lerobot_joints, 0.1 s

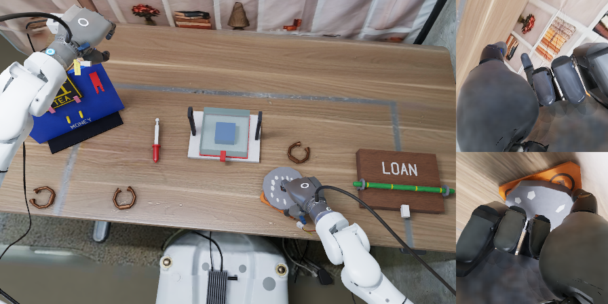R joints -80 -59 -15 -133 -48 -21 28, 389 -180 20, 0 0 -100, -100 0 0, 52, tips -65 -134 233, -65 -200 232, -28 -136 138, -7 -141 132, 7 -153 121. L joints 25 63 18 -107 46 -6 -31, 675 313 338, 41 21 -89, 91 -6 41, 27, tips -64 148 220, -64 185 220, -32 148 126, -15 158 120, 5 161 111. Camera 110 -17 1036, 39 2 -92, 5 -100 0
{"right_j1.pos": -80.5, "right_j2.pos": -59.4, "right_j3.pos": -15.2, "right_j4.pos": -133.4, "right_j5.pos": -48.4, "right_j6.pos": -21.3, "right_j7.pos": 28.3, "right_grip.pos": 55, "right_thumb_x.pos": -65.4, "right_thumb_y.pos": -134.0, "right_thumb_z.pos": 232.8, "right_index_x.pos": -65.4, "right_index_y.pos": -200.5, "right_index_z.pos": 232.4, "right_middle_x.pos": -28.2, "right_middle_y.pos": -136.3, "right_middle_z.pos": 137.7, "right_ring_x.pos": -6.8, "right_ring_y.pos": -140.8, "right_ring_z.pos": 132.4, "right_little_x.pos": 6.8, "right_little_y.pos": -152.6, "right_little_z.pos": 120.7, "left_j1.pos": 25.4, "left_j2.pos": 62.7, "left_j3.pos": 18.5, "left_j4.pos": -107.0, "left_j5.pos": 45.5, "left_j6.pos": -6.2, "left_j7.pos": -30.6, "left_grip.pos": 29, "left_thumb_x.pos": -63.8, "left_thumb_y.pos": 148.4, "left_thumb_z.pos": 220.4, "left_index_x.pos": -63.9, "left_index_y.pos": 185.3, "left_index_z.pos": 220.0, "left_middle_x.pos": -31.8, "left_middle_y.pos": 148.4, "left_middle_z.pos": 125.7, "left_ring_x.pos": -15.4, "left_ring_y.pos": 157.6, "left_ring_z.pos": 120.1, "left_little_x.pos": 4.8, "left_little_y.pos": 161.5, "left_little_z.pos": 111.0}

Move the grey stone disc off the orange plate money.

{"right_j1.pos": -80.4, "right_j2.pos": -59.4, "right_j3.pos": -15.3, "right_j4.pos": -133.4, "right_j5.pos": -48.5, "right_j6.pos": -21.3, "right_j7.pos": 28.3, "right_grip.pos": 7, "right_thumb_x.pos": -65.7, "right_thumb_y.pos": -133.4, "right_thumb_z.pos": 232.9, "right_index_x.pos": -65.4, "right_index_y.pos": -200.5, "right_index_z.pos": 232.4, "right_middle_x.pos": -28.2, "right_middle_y.pos": -136.3, "right_middle_z.pos": 137.7, "right_ring_x.pos": -6.8, "right_ring_y.pos": -140.8, "right_ring_z.pos": 132.4, "right_little_x.pos": 6.8, "right_little_y.pos": -152.6, "right_little_z.pos": 120.6, "left_j1.pos": 21.2, "left_j2.pos": 59.6, "left_j3.pos": 24.8, "left_j4.pos": -106.8, "left_j5.pos": 50.9, "left_j6.pos": -14.0, "left_j7.pos": -26.3, "left_grip.pos": 32, "left_thumb_x.pos": -63.8, "left_thumb_y.pos": 148.4, "left_thumb_z.pos": 220.4, "left_index_x.pos": -63.9, "left_index_y.pos": 185.3, "left_index_z.pos": 220.0, "left_middle_x.pos": -31.8, "left_middle_y.pos": 148.4, "left_middle_z.pos": 125.7, "left_ring_x.pos": -15.4, "left_ring_y.pos": 157.6, "left_ring_z.pos": 120.1, "left_little_x.pos": 4.8, "left_little_y.pos": 161.5, "left_little_z.pos": 111.0}
